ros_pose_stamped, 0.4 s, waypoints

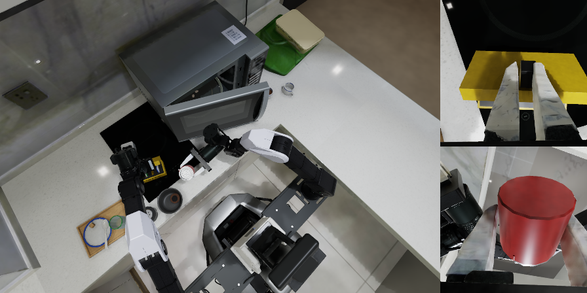R 391 38 114, 0 99 -17, -97 -4 -25, 56. L 545 152 108, 55 -21 -81, -35 -94 0, 14. Camera 164 69 926, 26 -23 -94, -66 -75 0
right_pose: {position: {x: 0.3908, y: 0.0379, z: 0.1139}, orientation: {x: -0.605, y: 0.468, z: 0.394, w: 0.509}}
right_gripper: {position: 0.0563}
left_pose: {position: {x: 0.5455, y: 0.1522, z: 0.1081}, orientation: {x: 0.935, y: -0.170, z: 0.306, w: 0.057}}
left_gripper: {position: 0.0141}

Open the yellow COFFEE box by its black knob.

right_pose: {position: {x: 0.3907, y: 0.0378, z: 0.1147}, orientation: {x: -0.606, y: 0.467, z: 0.393, w: 0.510}}
right_gripper: {position: 0.0161}
left_pose: {position: {x: 0.5299, y: 0.1535, z: 0.1062}, orientation: {x: 0.945, y: -0.172, z: 0.274, w: 0.051}}
left_gripper: {position: 0.0105}
